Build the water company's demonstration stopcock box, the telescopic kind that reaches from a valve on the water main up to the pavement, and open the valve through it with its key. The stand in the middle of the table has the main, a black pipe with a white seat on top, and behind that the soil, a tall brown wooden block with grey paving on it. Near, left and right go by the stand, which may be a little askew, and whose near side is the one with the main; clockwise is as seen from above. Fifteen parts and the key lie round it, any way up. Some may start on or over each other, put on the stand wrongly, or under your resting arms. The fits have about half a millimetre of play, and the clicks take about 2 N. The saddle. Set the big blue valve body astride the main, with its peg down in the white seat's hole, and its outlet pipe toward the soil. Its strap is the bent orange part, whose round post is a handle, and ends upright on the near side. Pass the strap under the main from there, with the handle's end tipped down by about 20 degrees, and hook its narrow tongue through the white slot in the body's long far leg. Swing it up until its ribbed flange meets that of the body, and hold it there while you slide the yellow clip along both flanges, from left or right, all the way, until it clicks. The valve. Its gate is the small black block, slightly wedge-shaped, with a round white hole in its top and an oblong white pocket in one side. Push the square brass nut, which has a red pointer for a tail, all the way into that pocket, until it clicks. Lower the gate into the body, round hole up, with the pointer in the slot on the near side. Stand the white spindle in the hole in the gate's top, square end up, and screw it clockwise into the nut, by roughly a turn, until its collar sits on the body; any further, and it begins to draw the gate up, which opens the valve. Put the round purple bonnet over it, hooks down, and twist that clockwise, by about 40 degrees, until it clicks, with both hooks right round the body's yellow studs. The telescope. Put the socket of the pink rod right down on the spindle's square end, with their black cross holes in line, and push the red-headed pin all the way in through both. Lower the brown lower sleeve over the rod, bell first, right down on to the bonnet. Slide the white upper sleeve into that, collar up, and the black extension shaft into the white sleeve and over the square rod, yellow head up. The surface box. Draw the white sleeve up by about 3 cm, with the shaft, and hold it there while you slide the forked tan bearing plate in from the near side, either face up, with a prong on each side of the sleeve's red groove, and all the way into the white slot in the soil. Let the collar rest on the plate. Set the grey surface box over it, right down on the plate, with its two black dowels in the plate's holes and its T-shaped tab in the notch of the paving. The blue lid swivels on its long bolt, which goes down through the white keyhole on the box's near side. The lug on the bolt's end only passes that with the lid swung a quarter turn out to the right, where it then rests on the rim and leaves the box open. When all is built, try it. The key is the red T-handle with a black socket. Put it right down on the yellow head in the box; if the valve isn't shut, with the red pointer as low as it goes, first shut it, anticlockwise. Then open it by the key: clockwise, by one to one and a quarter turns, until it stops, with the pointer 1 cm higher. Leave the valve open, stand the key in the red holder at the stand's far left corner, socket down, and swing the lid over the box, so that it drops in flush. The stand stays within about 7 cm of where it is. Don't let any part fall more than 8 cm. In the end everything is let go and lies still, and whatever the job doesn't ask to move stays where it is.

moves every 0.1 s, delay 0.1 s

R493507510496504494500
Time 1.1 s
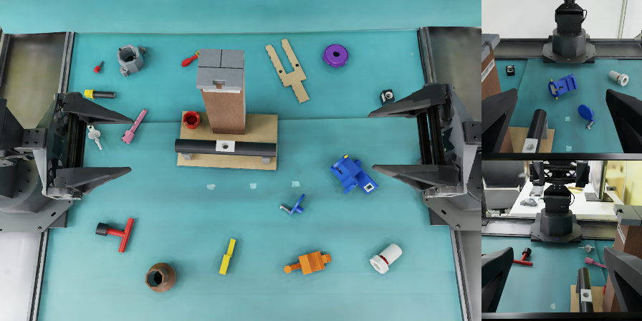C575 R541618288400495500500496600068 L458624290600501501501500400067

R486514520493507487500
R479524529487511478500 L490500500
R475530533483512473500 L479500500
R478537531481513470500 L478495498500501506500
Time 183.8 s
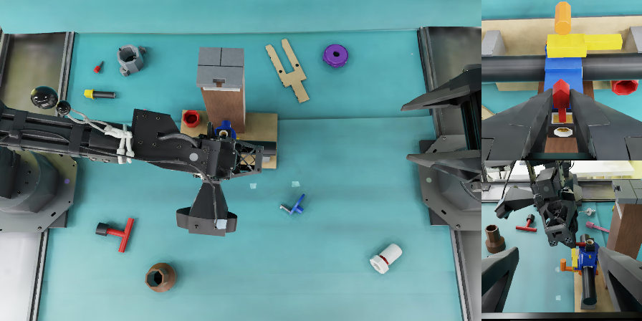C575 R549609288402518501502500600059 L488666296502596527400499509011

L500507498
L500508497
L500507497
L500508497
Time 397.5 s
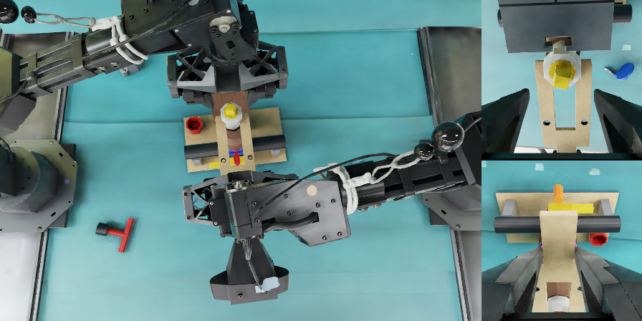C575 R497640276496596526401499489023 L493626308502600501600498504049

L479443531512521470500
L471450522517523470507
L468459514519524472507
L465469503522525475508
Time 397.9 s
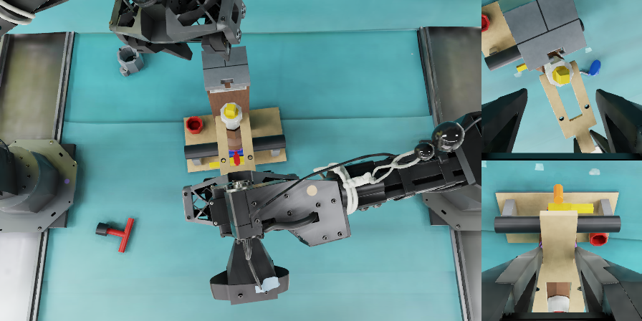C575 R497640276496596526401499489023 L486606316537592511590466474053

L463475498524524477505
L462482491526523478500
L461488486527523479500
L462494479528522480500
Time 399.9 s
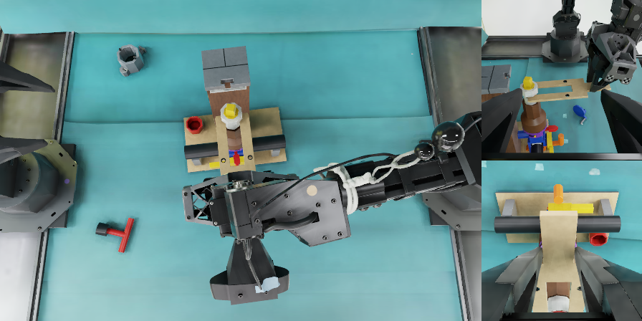C575 R497640276496596526401499489023 L444594289599513500500500400060

L501502499
hold
hold
hold
hold
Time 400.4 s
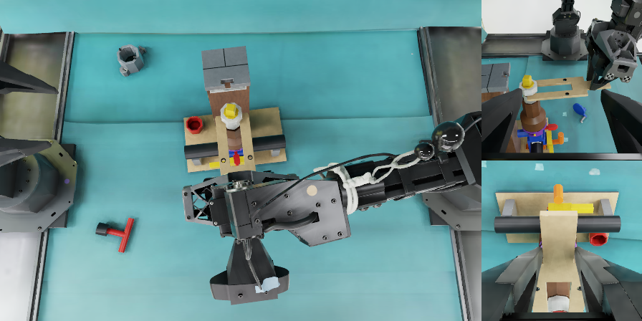C575 R497640276496596526401499489023 L445595289599514499499500400060

hold
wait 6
R500499504
R500499506501500501490
R500497508
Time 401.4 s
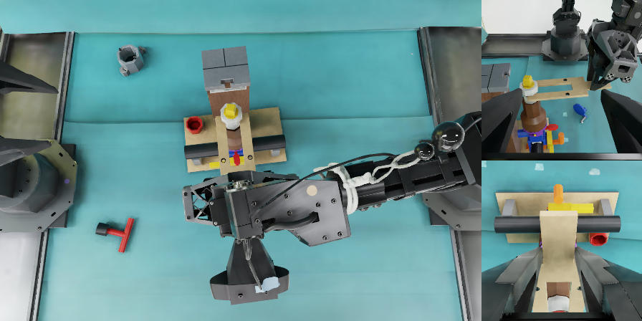C575 R497640276496596526401499489023 L445595289599514500500500400060

R500499510
R500501511
R500501511
R499501510
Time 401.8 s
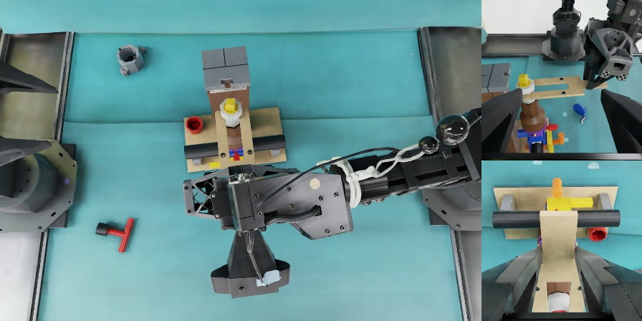C575 R497639278495596527401498489023 L445595289599514500500500400060

R500501511
R500501509
R499501510
R499501510
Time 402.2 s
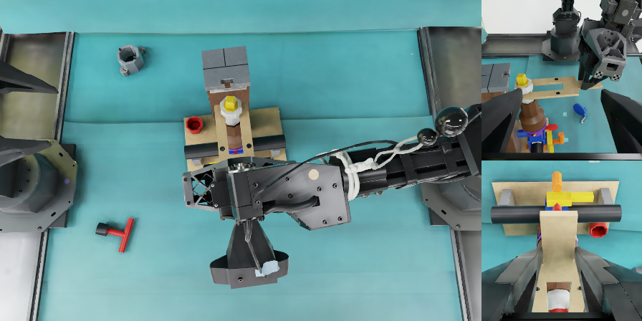C575 R496639281495596527401498489023 L445595289599514500500500400060

R499501510
R500501510501500499490
R500501510
R500502509
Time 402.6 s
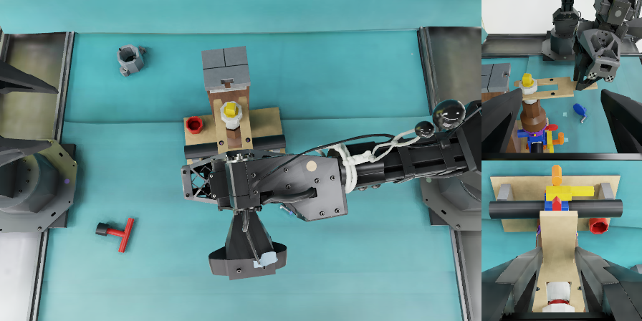C575 R496639283495596527401498489023 L445595289599514500500500400060

R500502509
R500501509
R499501506
R499503504
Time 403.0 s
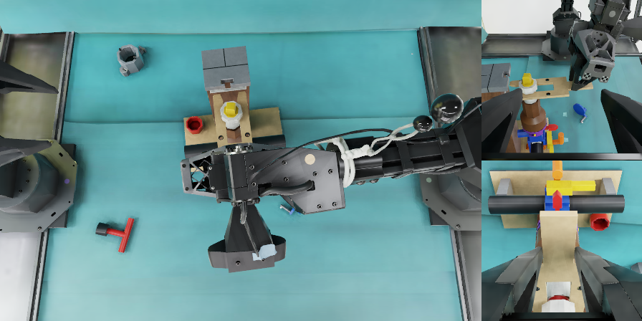C575 R496639285495596527401498489023 L445595289599514500500500400060

R499503502
R499503502
R499504502
R499503502
R500503502
R499503502
R500502502
R500502501
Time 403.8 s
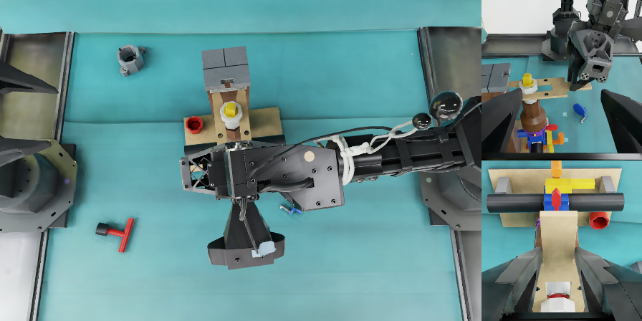C575 R495639286495596527401498489023 L445595289599514500499500400060

R500502500
R500502500
R500502499
R500502500
hold
R500503500
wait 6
R500500501
R499498501
R499498500
R499497501
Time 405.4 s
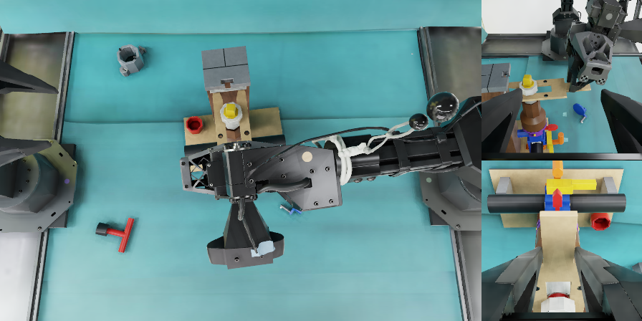C575 R496640286496596528401499489023 L445595289599514500499500400060

R499496501
R499495501
R498495502
R498496504
R498498504
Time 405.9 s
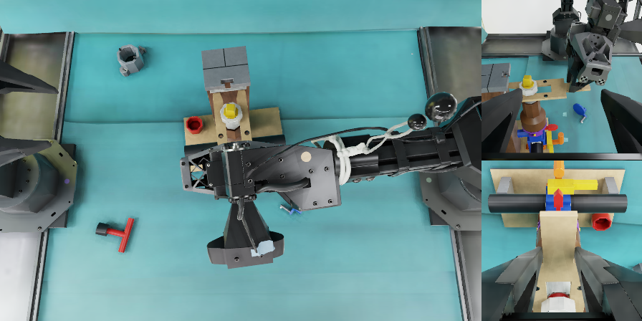C575 R496640286496596528401499489023 L445595289599514500499500400060

R499499504
R500497505501500501490
R501496508
R500496507
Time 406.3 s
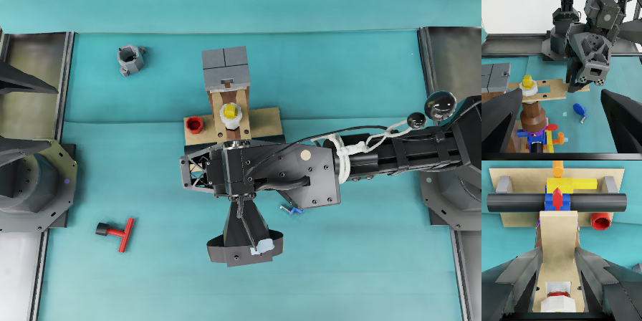C575 R495640287496596527401499488023 L445595289599514500499500400060

R499497507
R499496507
R498496506
R499497506
R498496506
R498496506
R499497506
R499498506
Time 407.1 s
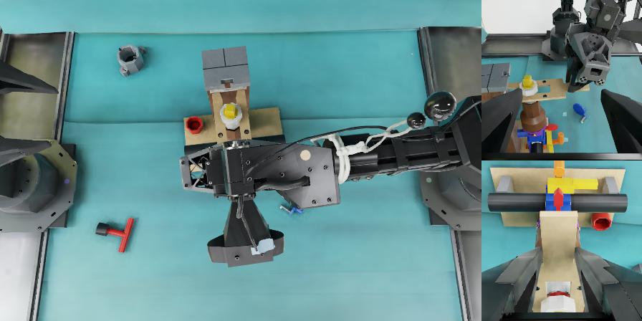C575 R496640287496596528401500488023 L445595289599514500499500400060

R499498505
R500500500500500500490
R500500500
hold
hold
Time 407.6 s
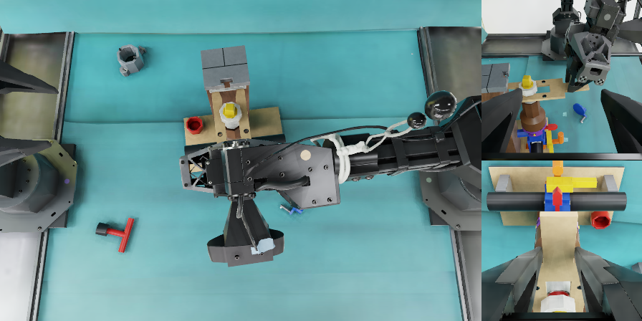C575 R495640287496596528401500488023 L445595289599514500499500400060

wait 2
R501501496
R501501493
R501501493
R500500490
R500500489500500501490
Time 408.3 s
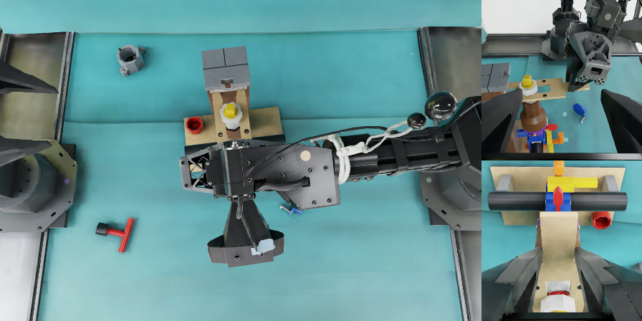C575 R496640287497596528401500488023 L445595289599514500499500400060

R501499488501500502490
R503498486502499502490
R503498488
R503500488
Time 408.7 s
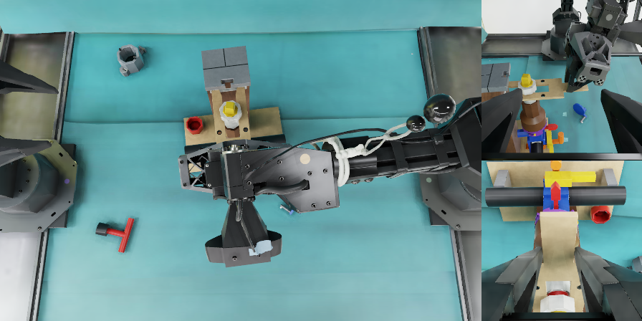C575 R495640287496595531401499489023 L445595289599514500499500400060

R504500486
R504499486
R503499486
R504498485
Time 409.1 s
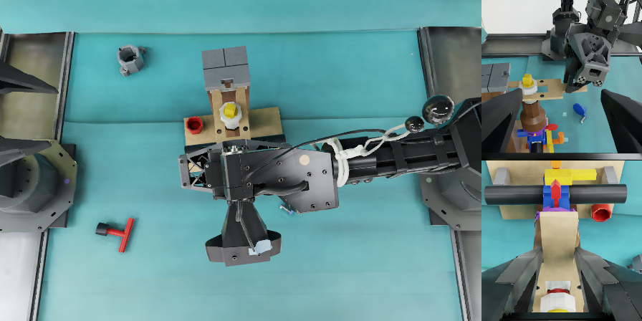C575 R495640288496595532401499489023 L445595289599514500499500400060

R503499485
R504499486
R503498487
R502498491
R502499495
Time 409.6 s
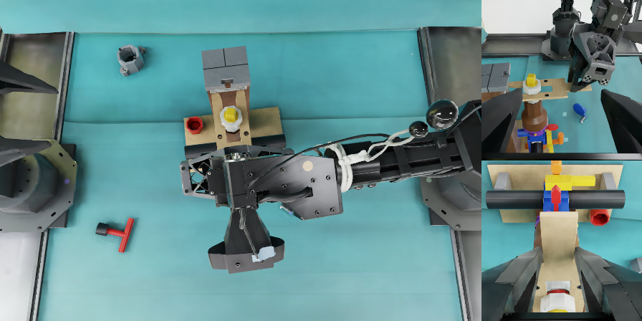C575 R495640285495595531401499488023 L445595289599514500499500400060

R501499498
hold
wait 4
R499500503500501499490
R499500504
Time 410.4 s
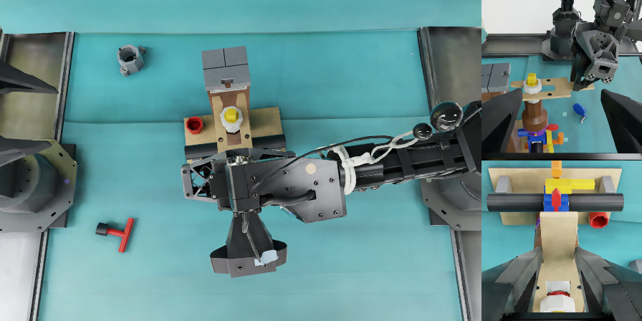C575 R496640284495595530401499487023 L445595289599514500499500400060

R498500506
R497500506
R497500505
R498500505
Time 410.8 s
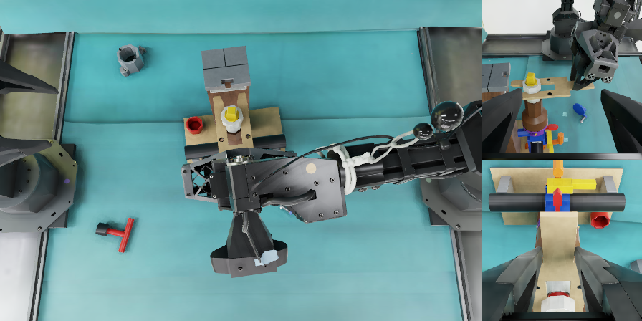C575 R496639284495595530401499488023 L445595289599514500499500400060

R498499505
R498499505
R498500505
R498499505
R498500504
R498501502
R499502500
R499503500
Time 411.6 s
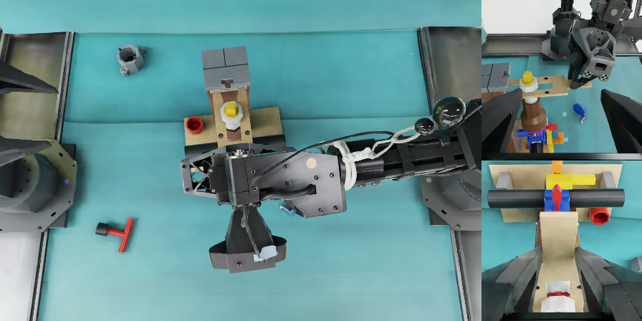C575 R496638285495595530401498488023 L445595289599514500499500400060

R499503500
R500503500
hold
hold
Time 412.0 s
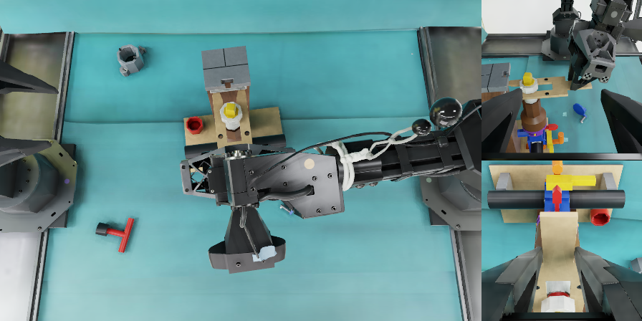C575 R496639285495595530401499488023 L445595289599514500499500400060

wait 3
R500502502
R501503505
R501502503
R501501502
hold
hold
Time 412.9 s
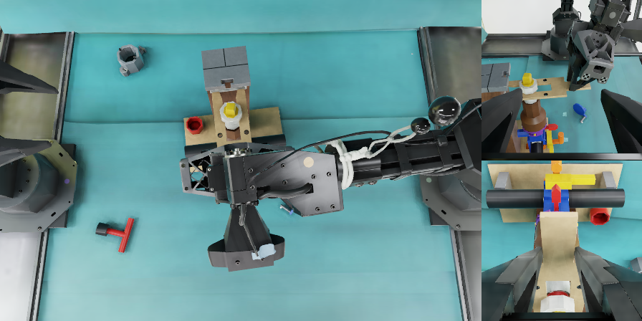C575 R495639286495595530401499488023 L445595289599514500499500400060

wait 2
R500501502
R500500504
R500500505
R500500506
R501500505
R501499504
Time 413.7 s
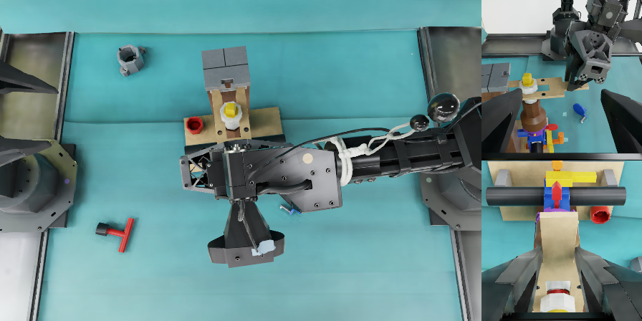C575 R495639287495595530401499488023 L445595289599514500499500400060

R501500503
R501499503
R501499502
R500499501
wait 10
R500500503
R500499505
R500499507
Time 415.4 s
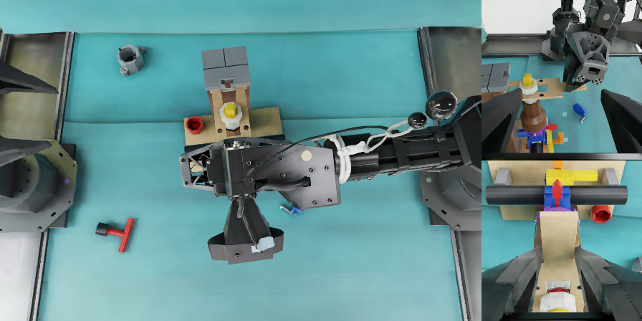C575 R495640288496595530401499488023 L445595289599514500499500400060

R501498510499500500490
R500497509
R500497510
R500496507
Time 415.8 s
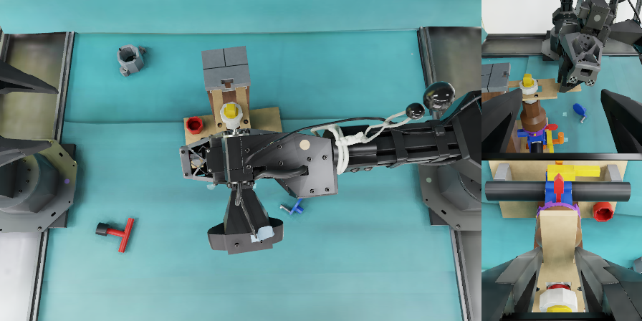C575 R495640291496596529401500488023 L445595289599514499499500400060

R500496508
R500496506
R500496505
R500497507
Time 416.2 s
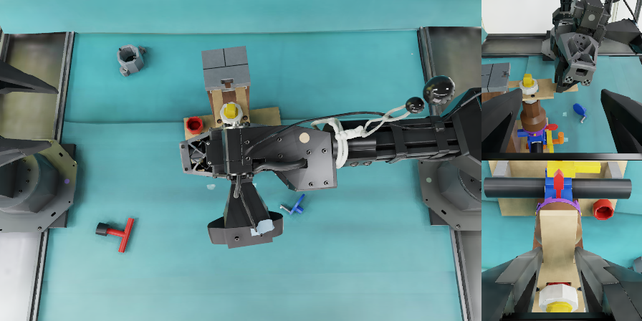C575 R495640292496596529401500487023 L445595289599514499499500400060

R500497507
R500497508
R499497507
R498498504
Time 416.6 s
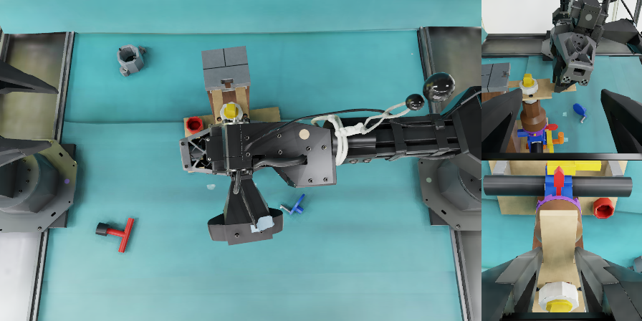C575 R495640294496596529401500487023 L445595289599514500499500400060

R499498501
R499498500
R499498501
R499498501
R499498501
R499498501
R499498501
R499498501
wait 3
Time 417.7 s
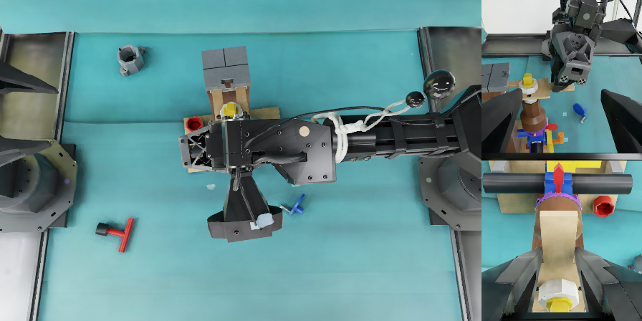C575 R495640294496596529401499487023 L445595289599514500499500400060

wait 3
R499500501501500501518 L500512510506496505500
R499500501501500501518 L499524520511493509500
R501487495499501501514 L498541536519488518505
R504476486 L498553548523483524505
R517466472488507508507 L497560553523483531505
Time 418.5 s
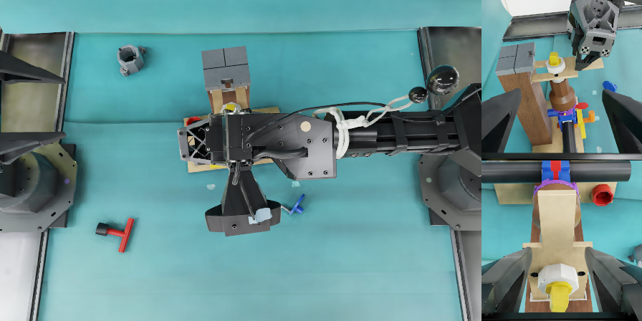C575 R495636296494595531401498489039 L444603297596526512508517402063

R528465461479513516507 L496562552523486535500
R537461459474517522511 L493561555519488539500
R540463461472518524508 L492559554516490541500
R541470467471519523511 L491557551511492542500
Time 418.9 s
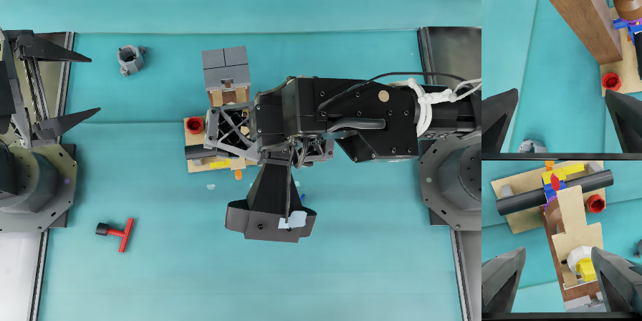C575 R504623287478597512403477512051 L443625315573557537508547412066

R540474472470519523508 L492552549508495543500
R540477478470520522500 L492547548504497543500
R539479481470520522500 L492545548501498542500
R539482485470520522500 L492545549498501542500
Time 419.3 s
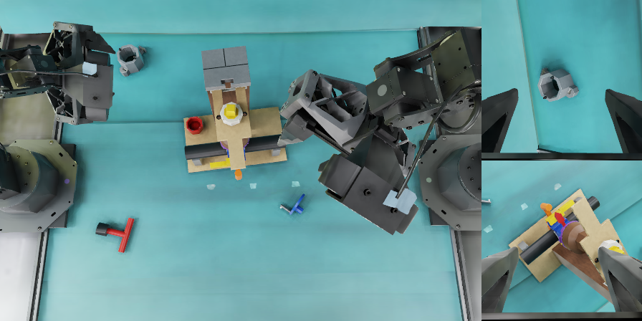C575 R518610281450586490422459547060 L441646331531584544482551416066

R537485490470520522500 L492545550495502541500
R536488495469521522500 L492545551492503540500
R535490499469521522500 L492546552490504539500
R535492504470521522500 L492542548489504534500
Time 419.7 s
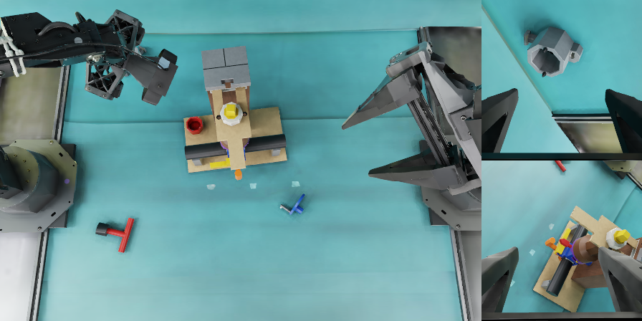C575 R533601280422560483452461579060 L438666348485592536456527414066

R534494508470520521500 L492537544489504529500
R532497512471519520500 L492526532493502518500
R530500515472518519500 L491517522497501509500
R521504515477515515500 L495504513
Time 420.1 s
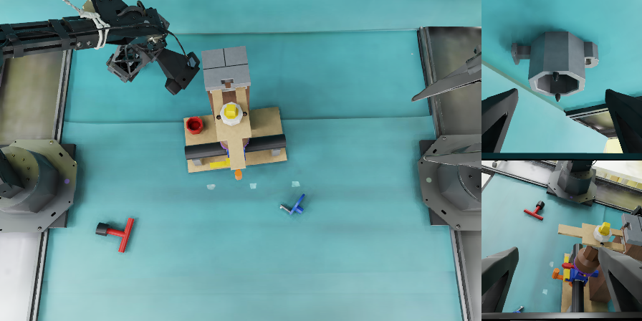C575 R548594285404528491486482597060 L436682361457587526447498415066

R514507514482511511500 L498495508
R503511508490505504500 L500489505
R495513504494502499500 L500489504
R490513500496499497500 L500489504
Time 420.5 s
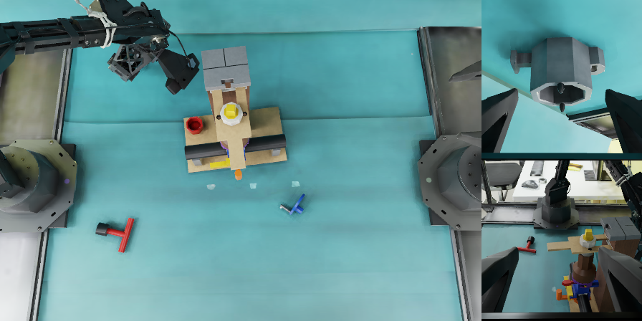C575 R555592290401511501501498600060 L435684362455586525446496416066

R490513497497498496500 L500489504
R490513498497498496500 L500489503
R490513497497498496500 L500490503
R491511498498499497500 L500493502
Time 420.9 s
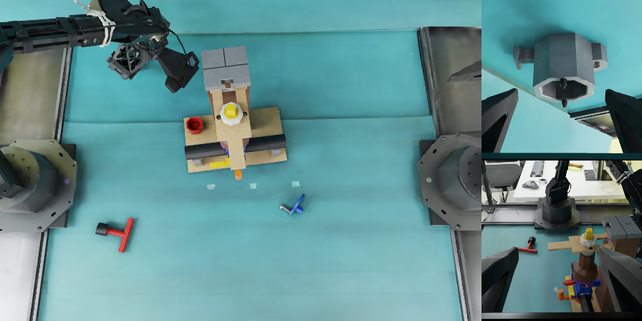C575 R555593289401512501501500600060 L435683363456586526446497416066

R494506499 L500496501
R497503498 L500498500
hold
hold
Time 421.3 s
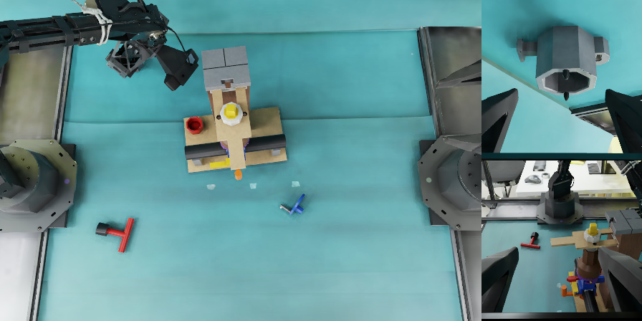C575 R553595289401514500500501600060 L435682363456586526446499416066

hold
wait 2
L495504499500499499500
L491508499501498498500
L488516500
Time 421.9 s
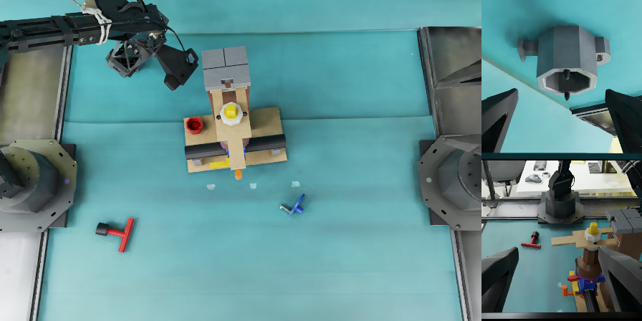C575 R553595289401514500500501600060 L434682363457586527446499416066

L487521501499498500500
L489520501
L489520500
L491518499
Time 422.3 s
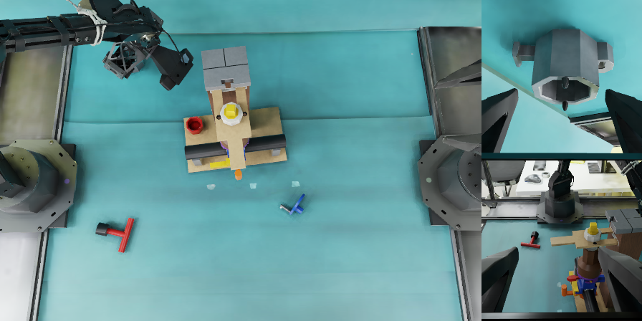C575 R553595289401514500500501600060 L432685365459587527448502415066

L493516498
L495512498
L497509499499501502500
L497508498
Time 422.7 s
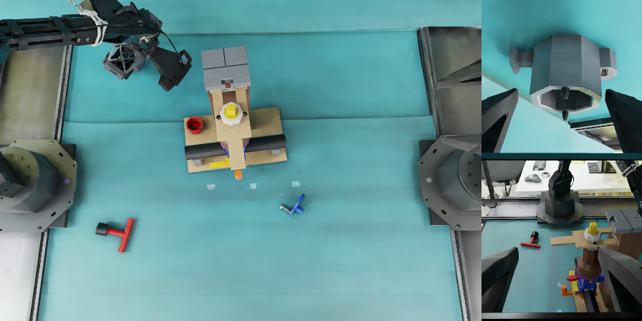C575 R553595289401514500500501600060 L431688366459587527447502415066

L497508497
L496508496
L496508496498499502500
L497507497
L497508496
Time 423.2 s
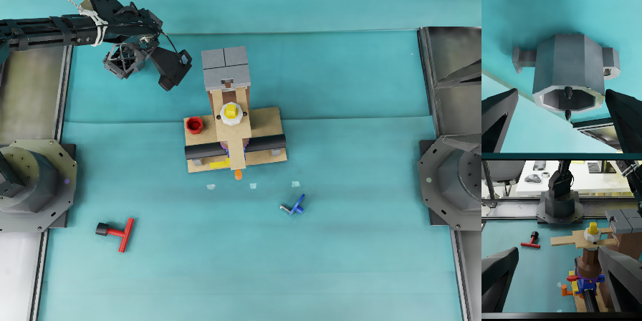C575 R553595289401514500500501600060 L431688366459587528447502415066

L497507497
L497504498
L498503498
L499502498
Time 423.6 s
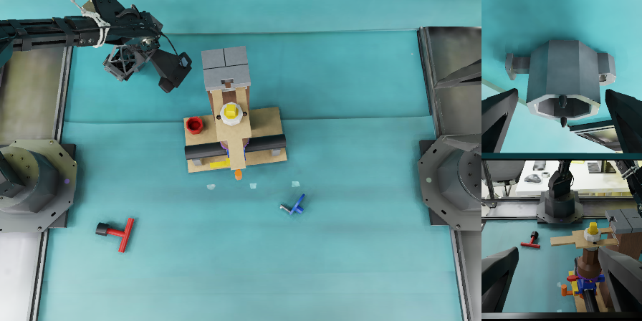C575 R553595289401514500500501600060 L430689365458587526447500415066

hold
hold
L500500500500501500460
L501500500500501500460
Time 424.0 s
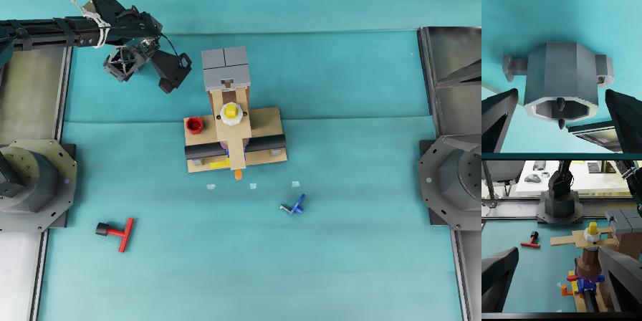C575 R553595289401514500500501600060 L430690365458587526447500415060

L500500500500500500460
L501500500500500500460
L500499501500500500460
L500500500500500500460
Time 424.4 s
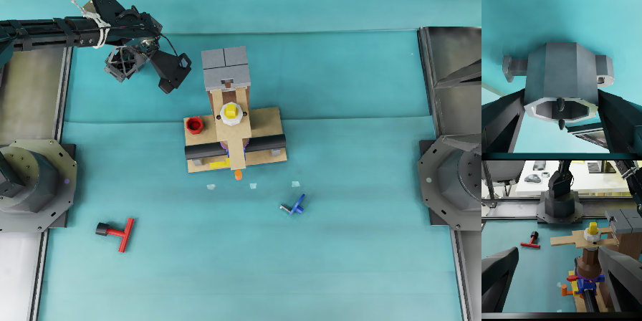C575 R553595289401514500500501600060 L430690365458587526447500415050

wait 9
R501508496511496496500 L502489498501502498490
R503513492522493493500 L504477494502504495490
R502519488531489490500 L515472481505513484490
R501522484536486489500 L524473470509521474490
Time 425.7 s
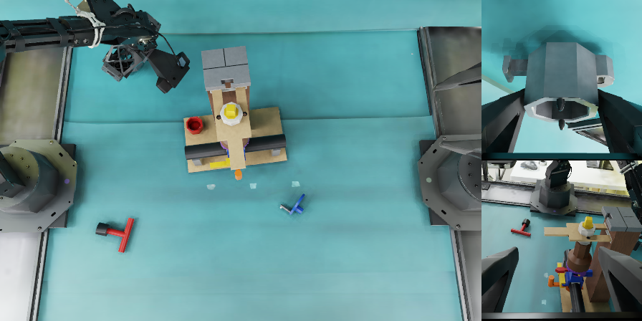C575 R554598288402520498495484599060 L430686364462588528445503416050

R498523484538485489500 L532476461511525468490
R497522484538484490500 L532479457510526466490
R495521486538483490500 L531480456509525465490
R494520488538483490500 L531481456508524465490
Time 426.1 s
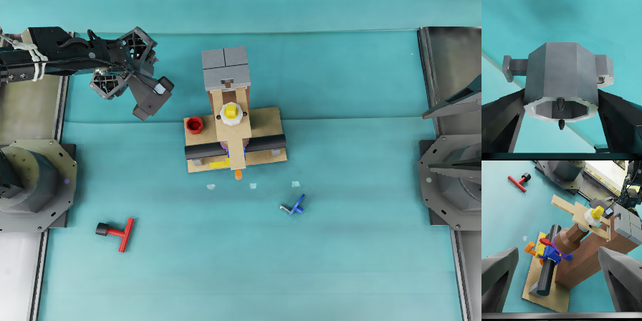C575 R553607283407536493472444578060 L440678351506590543431535437050

R493517489537484491500 L533482453507524465490
R493515486537483492500 L534482450505525465490
R492515486537482492500 L536482445502525465490
R491514487537482492500 L537480443499524464490
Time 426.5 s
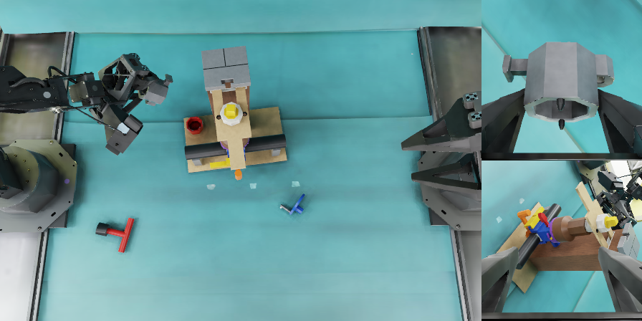C575 R551616279414551494450421537060 L451672334554573541437568461050

R490513489537483493500 L538480438491518468490
R489512489536482493500 L538481434484513472490
R488512488536482493500 L537483435475505478490
R487512489536483493500 L535487439469499484490
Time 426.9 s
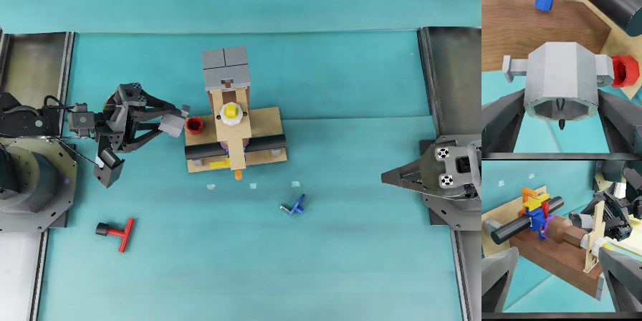C575 R547624275422562502438423486060 L465665313584550520459584463050

R486511488537483493500 L534490443466494490490
R485511489537484493500 L537488445465492493490
R484510490537484493500 L538487445464490495490
R483510490538484493500 L538489445464488497490
